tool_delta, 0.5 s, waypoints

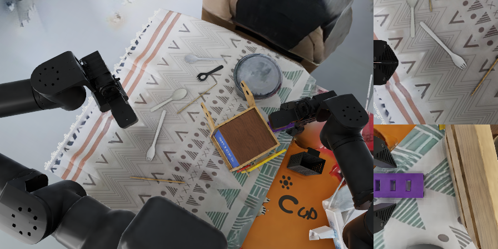R 359 1011 232, 0 100 0, -28 0 96, 62. L -203 869 239, 0 100 0, -87 0 -49, 0. Camera 1035, 0 98 21, 100 0 0

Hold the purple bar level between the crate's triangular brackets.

R500500511500500500459 L500500500500500500500
